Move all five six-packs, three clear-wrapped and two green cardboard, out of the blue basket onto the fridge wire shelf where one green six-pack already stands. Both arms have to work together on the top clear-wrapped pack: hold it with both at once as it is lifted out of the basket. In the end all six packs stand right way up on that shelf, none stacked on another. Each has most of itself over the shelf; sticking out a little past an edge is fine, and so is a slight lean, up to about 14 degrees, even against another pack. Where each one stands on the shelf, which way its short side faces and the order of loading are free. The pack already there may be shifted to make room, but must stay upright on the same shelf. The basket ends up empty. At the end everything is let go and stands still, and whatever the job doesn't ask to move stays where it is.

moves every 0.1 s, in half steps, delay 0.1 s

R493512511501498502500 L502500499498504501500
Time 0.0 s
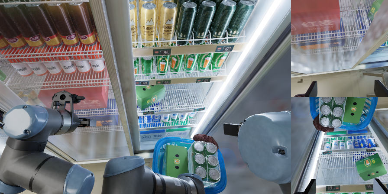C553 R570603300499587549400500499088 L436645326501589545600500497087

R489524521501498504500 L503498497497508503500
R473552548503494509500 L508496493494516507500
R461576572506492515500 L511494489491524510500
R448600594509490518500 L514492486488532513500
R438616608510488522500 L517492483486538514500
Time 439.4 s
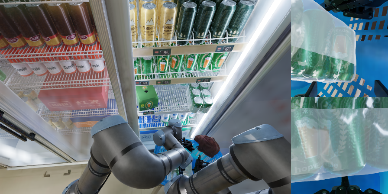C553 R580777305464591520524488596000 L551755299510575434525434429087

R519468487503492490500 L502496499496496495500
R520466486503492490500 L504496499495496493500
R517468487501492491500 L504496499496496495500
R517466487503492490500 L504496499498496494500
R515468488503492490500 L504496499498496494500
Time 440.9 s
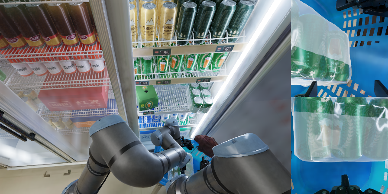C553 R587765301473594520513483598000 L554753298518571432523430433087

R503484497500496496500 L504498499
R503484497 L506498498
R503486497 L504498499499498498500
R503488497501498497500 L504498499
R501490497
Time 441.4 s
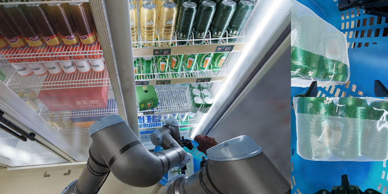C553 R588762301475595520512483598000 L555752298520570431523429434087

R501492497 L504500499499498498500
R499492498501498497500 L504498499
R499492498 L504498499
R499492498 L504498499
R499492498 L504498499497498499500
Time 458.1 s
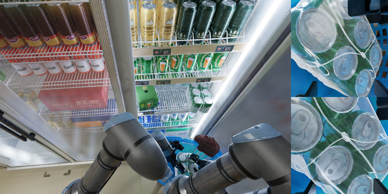C553 R582772316472589535438455564088 L557770303549574455546434441087

R495504498505490507500 L506510498
R495506498505490509500 L506510498
R495506498505490509500 L506510498
R495506498505490507500 L506510498
R496506500504492505500 L508508499
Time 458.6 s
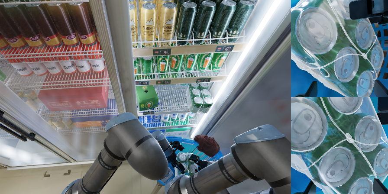C553 R582773315467587536437451560088 L558771302549574455546434441087

R494506500503494503500 L508508499
R494506500 L508508499
R494506500 L506508500
R494504500 L506506498
R494504500 L506506498
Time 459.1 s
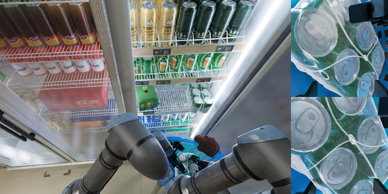C553 R581774315464586536436449558088 L559772303549574455546434441087

R494502500 L504504499
R494502500 L504504499
R494502500 L502504499
R494500500
R496500500
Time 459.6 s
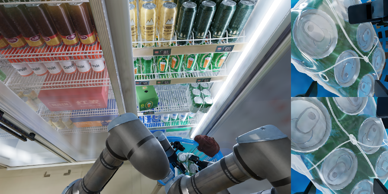C553 R581774315464586537436449557088 L559773302549575455546434441087

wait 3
L499498498
R502500499 L499498496
R506500498 L500498494
R508500499 L498500490
R508500499 L499498492
R506500500 L502498493
R504500500 L503498497
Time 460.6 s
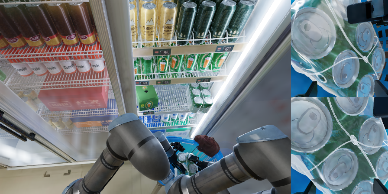C553 R581774315464586536436449557088 L559773301549575455547434441087

L504498499
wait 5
R500500500
R498500501 L503500501
R496500500 L504500500
R493500498 L504500500
R491500499 L506500500
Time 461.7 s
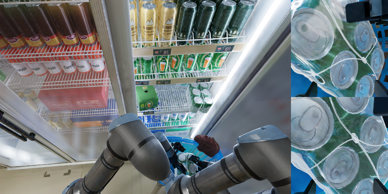C553 R581774315464586537436449557088 L560773301549575455546434441087

R489500498 L507500502
R489500498 L507502502
R488500496 L507502502
R486500497 L509502501
R486498497 L509500501
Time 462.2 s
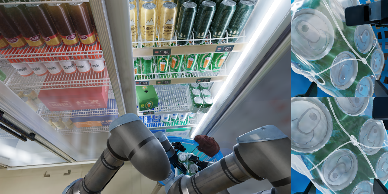C553 R581774315465586537436450557088 L561773302549575455547434441087

R483498496 L508500499
R483496496501500502500 L508498499
R483494496 L506496500500498500500
R482490496503498501500 L506492500
R482488496 L508488499
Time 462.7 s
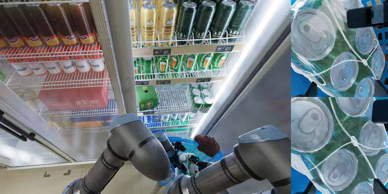C553 R581774315466587537435450557088 L561773302548575455548434442088

R482486498503498503500 L508486499
R484486497 L508482499
R484486497506498504500 L510482498
R482488498506498504500 L510482498500498496500
R482490498 L510484498
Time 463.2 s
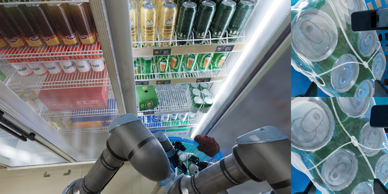C553 R581772314466586538434450556088 L561772302548575455549435442088

R482492498 L510484498
R482494498 L510486498
R482496498 L510488498
R482498498 L510488498
R483498500 L510490498
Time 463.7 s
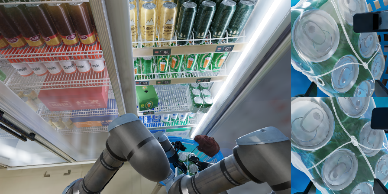C553 R581771314466586539434449555088 L561771302549575456549434443088

R483498500 L510490498
R485498499 L510490498
R485498499 L510490498
R485500499 L510490498
R485500499 L510490498
R485500499 L510490498
R485500499 L510490498
R485500499 L510490498
R485500501 L510490498
R485500501 L510490498
R485500501 L510490498
R485500501 L510490498
R485500501 L510490498
R485500501 L510490498
R485500499 L510490498
R485500499 L510490498
R485500499 L510490498
R485500499 L510490498
R485500501 L510490498
R485500501 L510490498
R485498501 L510490498
R485498501 L510490498
R485498501 L510490498
R485498501 L510490498
R483500500 L510490498
R483500500 L510490498
R483500500 L511490500
R482500498 L513490500
R480498499 L513490500
R480496499 L513488500
R478494499 L511484500
R477490500 L509482501499500496500
R474488499498500505500 L507476502499498496500
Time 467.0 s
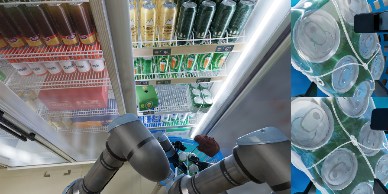C553 R581771314467586539433449555088 L561771302549575456550434443088

R470484500496500508500 L506472504498496494500
R468480501496500508500 L503468503495494493500
R466478500495500508500 L501462504495494493500
R465474502495500508500 L501458504495494491500
R465472502495498508500 L501456504495494491500
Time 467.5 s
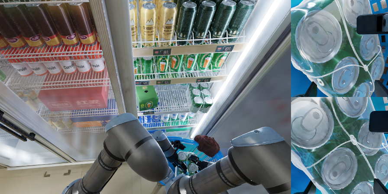C553 R579768315466586538434449555088 L560769303550575456551434445088

R463470503495498508500 L500454504495492491500
R461470504495498508500 L499452503495492491500
R461468504495498508500 L499450503497492491500
R461468504495500508500 L497450503497492493500
R458466503495500508500 L498450505495492493500
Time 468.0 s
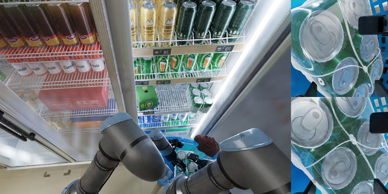C553 R577764315465586536434450556088 L558764304553573457552431450088

R458466503495500508500 L498448505495490493500
R456466503495500508500 L496448506495490493500
R455466504495498508500 L495448504495490493500
R455464504495498508500 L495448504495490493500
R455464504495498508500 L495446504495490491500
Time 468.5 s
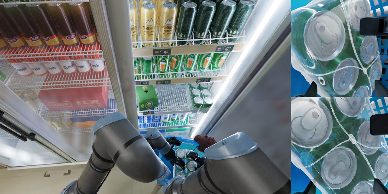C553 R575759316463587534435450558088 L556758305556571458554430454088

R455462504495500508500 L495446504495490493500
R453462505495500510500 L496446506495490493500
R453462505495500508500 L494446507493490494500
R451460505495500508500 L493446505493490494500
R451460505495500508500 L493444505494490496500
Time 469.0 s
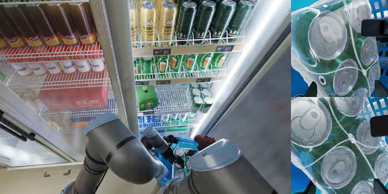C553 R572753317462587532436450559088 L554752306560569460556428459088

R449460506495500508500 L493444503494492496500
R449458506495500508500 L491444505494492496500
R449458506495500508500 L491446505494492496500
R451462505495500510500 L493448503496492495500
R451462505495500510500 L495446504496490495500
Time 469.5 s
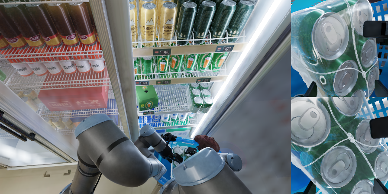C553 R570748317461587530437451560088 L552747307562568461558427464088

R449458506495500508500 L495442504494490496500
R450462504495500508500 L497450503496492495500
R458474501496500508500 L503458501496496495500
R460478500496500508500 L504462500498496494500
R460478500496500508500 L506462500498496494500
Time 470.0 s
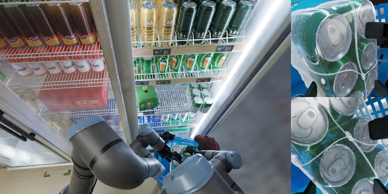C553 R567744318460587529437451561088 L550743308563568462560427468088

R463486499496498508500 L508468499498498494500
R467494497499498509500 L511476496
R470496499499498509500 L511476496
R470496499499498509500 L513476495500502494500
R470496499499500509500 L514478497500502494500
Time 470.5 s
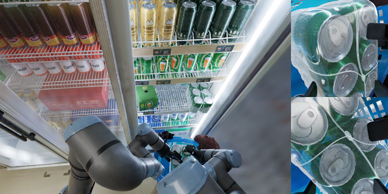C553 R566742319460587528437451561088 L549741308563568463561427469088

R472498500498500507500 L513480495500502494500
R472500500498500507500 L513480495500502494500
R472498500498500507500 L515480494500502494500
R474500499498500507500 L513480495500502494500
R474500499501500508500 L513482495500502494500
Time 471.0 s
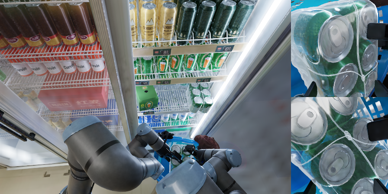C553 R566742319460587528437452561088 L549741308563568463561427470088

R474500499501500508500 L515480494500502494500
R474500499500500506500 L515480494500502494500
R477500500500500506500 L516482496500502494500
R477500500498500507500 L516480496502504493500
R478502499498500507500 L516480496502504493500
R478502499498500507500 L518480496502504493500
R478502499498500507500 L518480496502504493500
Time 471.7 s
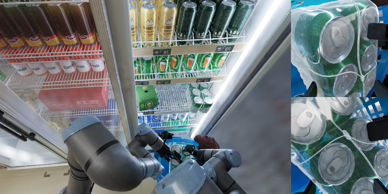C553 R566741319460587528438451561088 L548741308563568463561427470088

R478500499500500506500 L518482496500502494500
R478500499500498506500 L518482496500502494500
R478500499500498506500 L518482496500502494500
R500500500500500500500 L500500500500500500500
hold
R510504498 L490504502
R512504498 L490506502
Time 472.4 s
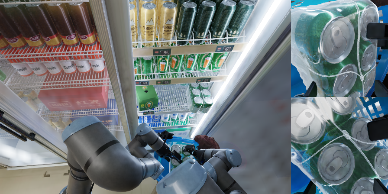C553 R566742319459587528438452561088 L548741308563568463561427470088

R510504498 L490506502
R508504499 L490506502
R506502500 L492506501
L494504500
L496504500
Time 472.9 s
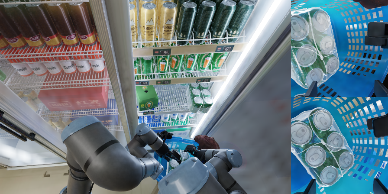C553 R567742318459587528438451561088 L548741308564568463561427469087

L497502499
hold
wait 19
R504508500501502502500 L499508498501508504500
R511516500501504502500 L499514496504516505500
R517526500501508502500 L498520494507524506500
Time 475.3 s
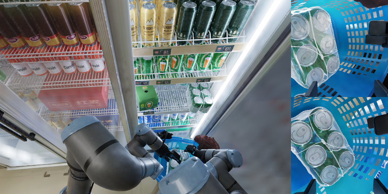C553 R567742318459587528438451561088 L547741308563568463560427469087

R523532500503510503500 L498522494509530507500
R525536499503510503500 L500524494509534507500
R521532499503510503500 L500518496509530507500
R523532498503510503500 L500518496509532507500
R523534500503510503500 L500518496509532507500
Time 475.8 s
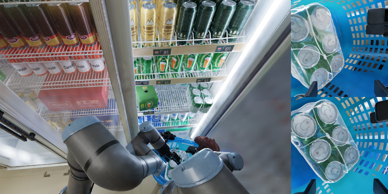C553 R570747319460586531441450563088 L547745307555571457558430458087

R525536499503510503500 L500520496511536507500
R522530501501508504500 L502516495508530505500
R521534499501508504500 L502518495511534507500
R519536499501508502500 L502520495511536507500
R517538500501508502500 L502522495511538507500
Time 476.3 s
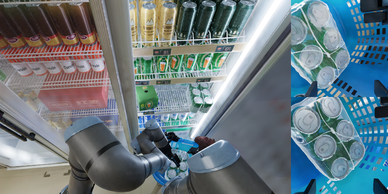C553 R574751319460585534445448565088 L546748307544575452552434446087

R513542500501506502500 L500528494512538508500
R508544499 L498532494512538508500
R504540499 L496530495509534507500
R502540499 L492534496508532505500
R502542499 L491536499508528505500
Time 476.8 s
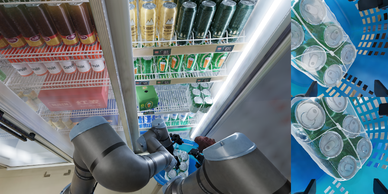C553 R576757319460585535447447567088 L545752306532580449543440433087

R502540499 L491538499508526504500
R500540500 L489540500508524504500
R500540500 L489542498508524504500
R499538498 L489542498508524504500
R499538498 L489544500508522504500
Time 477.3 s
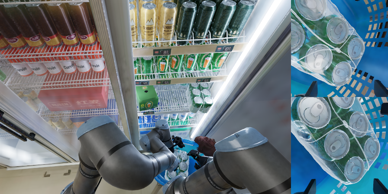C553 R576763319460585535447447567088 L543758305523582448535443426087

R499540498 L489544500508520504500
R499532498 L494536500507516502500
R500534500 L498534501504510500500
R498536501 L501534502504506500500
R498536501 L503536501
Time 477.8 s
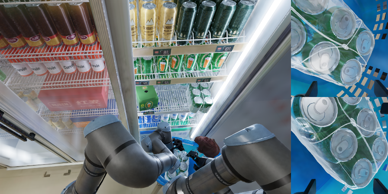C553 R576769319460585535447447567088 L541764305517584449529446421087

R500534500 L504536500
R500526500 L504532500
R500518500 L506526500
R500510500 L510516498
R500506500 L514510497
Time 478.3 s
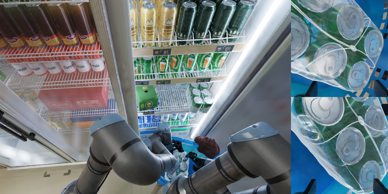C553 R575773318460585535448447567088 L541769305516585449528447420087

L522504496500498496500
L528500496500494494500
L535498496500490487500
L538496494501486485500
L535496496501486485500
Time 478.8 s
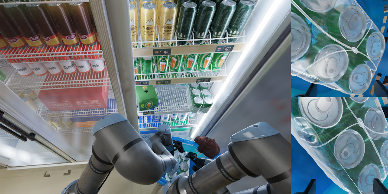C553 R575774318460585535448447567088 L544771305519584450529446421087

L533496496501484485500
L530496495501484485500
L525496497501488487500
L516498498501492491500
L509498501500496494500
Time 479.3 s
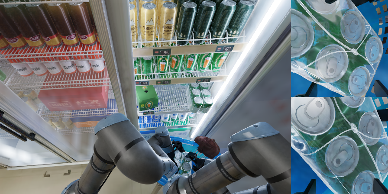C553 R575774319460585535448447567088 L548770304529583452531444423087

L505504502501494497500
L504508505502494499500
L504508505502494499500
L504510505503492501500
L504510505504492500500
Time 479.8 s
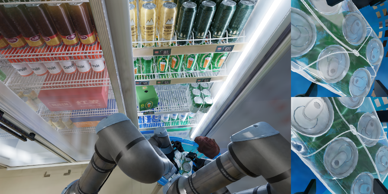C553 R575774318460585535448447567088 L549771304532582453532444424087

L504510505504492500500
L506510504504492500500
L508510504504492500500
L508508504503494501500
L507506502
